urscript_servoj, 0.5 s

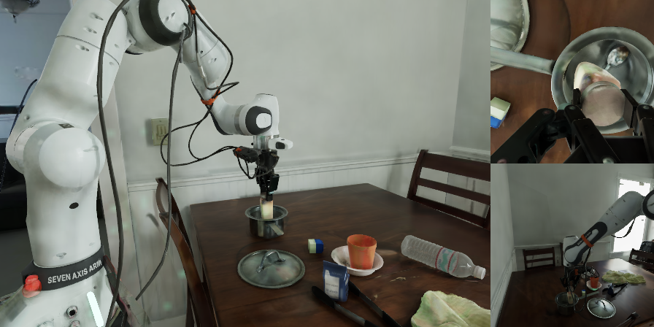R joints 3 26 0 -111 1 136 26, 616 26 148, -3 0 -100, 39 92 -1, 43. Camera -127 -606 482, 70 68 -21, 69 -72 -4
servoj([0.0437, 0.4517, -0.0015, -1.9365, 0.0138, 2.3801, 0.4456])
rq_move(132)

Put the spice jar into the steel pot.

servoj([0.0427, 0.5096, -0.0006, -1.9515, 0.0186, 2.4829, 0.4409])
rq_move(247)
